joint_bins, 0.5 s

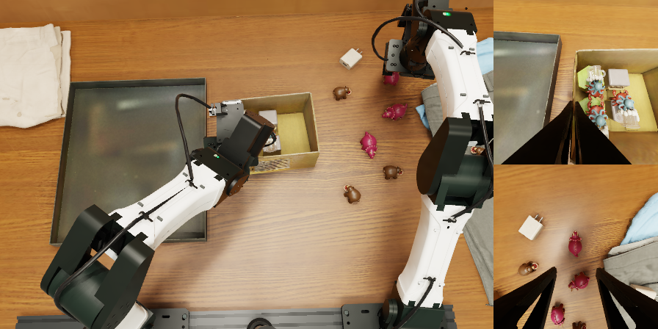R joints -7 135 121 -60 5 3, 524 -321 99, 29 -11 -95, -18 -98 6, 58. L joints -37 99 59 -18 -26 -33, 370 63 89, 65 5 -76, 7 -100 -1, 5. Camera 17 29 898, 34 0 -94, -2 -100 -1

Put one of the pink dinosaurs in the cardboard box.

125 148 149 121 128 130 159 128 128 128 128 128 128 0
